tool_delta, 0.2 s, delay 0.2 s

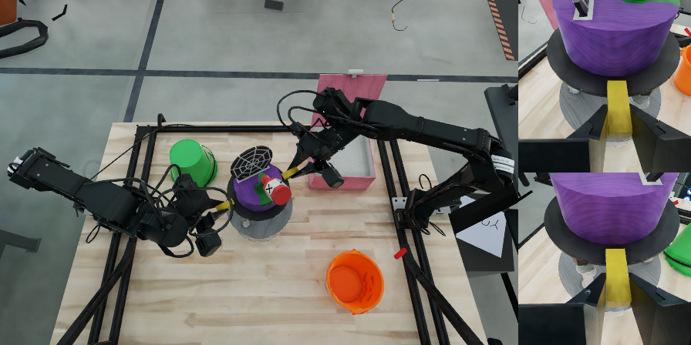R 73 636 308, -72 57 -38, -46 1 89, 16. L -101 636 216, 72 57 39, 47 1 -88, 16. Camera 919, -2 90 44, 100 2 0

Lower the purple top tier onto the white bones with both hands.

R494499505500500500484 L494500504500500500484
